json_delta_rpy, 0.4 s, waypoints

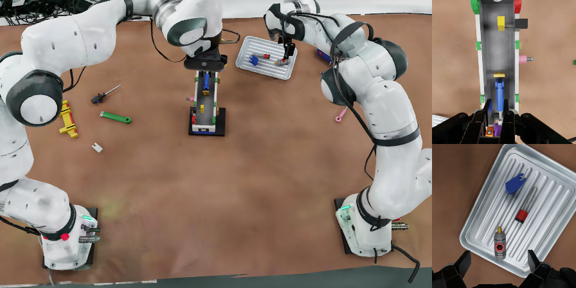R 706 -319 90, -3 0 -100, 99 14 -3, 87. L 440 19 299, 3 2 -100, 9 100 3, 22. Camera -271 20 1221, 43 -2 -90, -4 -100 0

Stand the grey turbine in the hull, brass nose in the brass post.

{"right": {"position": {"x": -3.6, "y": 2.5, "z": -66.5}, "rotation": {"roll": 0.2, "pitch": -1.4, "yaw": 0.8}, "grip": 0.61}, "left": {"position": {"x": 0.0, "y": 0.2, "z": 0.2}, "rotation": {"roll": 0.0, "pitch": -0.1, "yaw": 0.0}, "grip": 0.26}}
